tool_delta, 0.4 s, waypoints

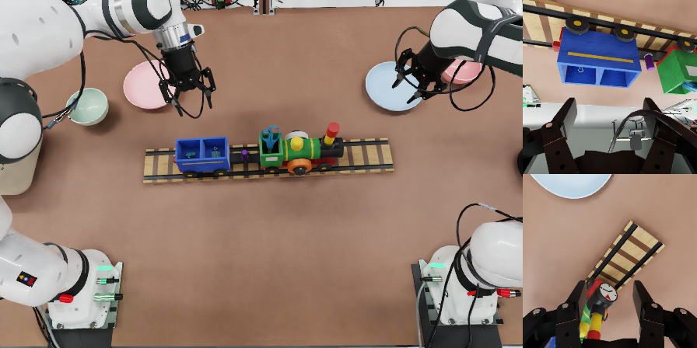R 373 792 541, -22 97 -8, 59 7 -80, 53. L -189 828 511, 20 80 -57, 96 -4 28, 78. Camera 1035, -1 93 36, 100 1 0

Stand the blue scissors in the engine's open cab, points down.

R500500500500500500501 L512376449501529500501
